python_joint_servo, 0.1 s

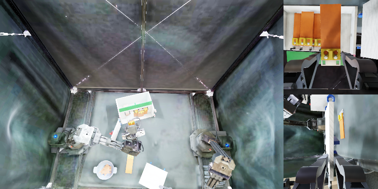R joints 68 30 15 -77 84 44, -289 -138 116, 43 87 -23, -6 -22 -97, 7. L joints -13 29 0 59 100 -129, 97 67 151, 92 20 -35, -23 97 -5, 43. Camera -238 6 1242, 46 0 -89, 2 -100 2
right.servo_j([1.195, 0.523, 0.270, -1.352, 1.465, 0.767])
right.gripper.move(0.007)
left.servo_j([-0.226, 0.504, 0.004, 1.028, 1.739, -2.256])
left.gripper.move(0.043)

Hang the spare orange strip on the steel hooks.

right.servo_j([1.206, 0.513, 0.258, -1.367, 1.482, 0.775])
right.gripper.move(0.000)
left.servo_j([-0.219, 0.528, 0.102, 1.133, 1.734, -2.299])
left.gripper.move(0.028)
